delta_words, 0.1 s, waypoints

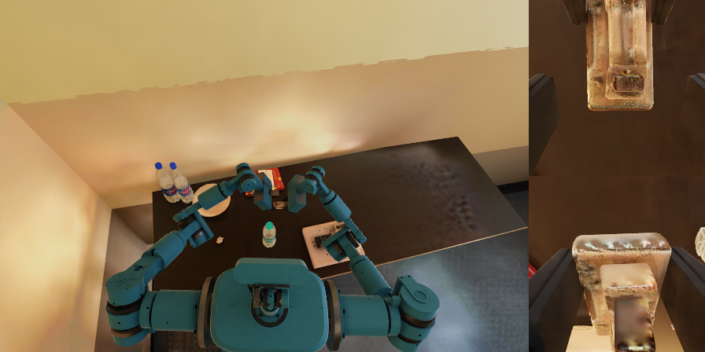R 106 1203 618, -35 94 2, -3 1 -100, 36. L 46 1184 618, 42 91 0, -2 1 -100, 57. Camera 1344, 0 84 54, 100 0 0

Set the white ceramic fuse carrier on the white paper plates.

R right 0 cw 1 close 36 L right 8 down 18 near 1 tipaway 0 close 1
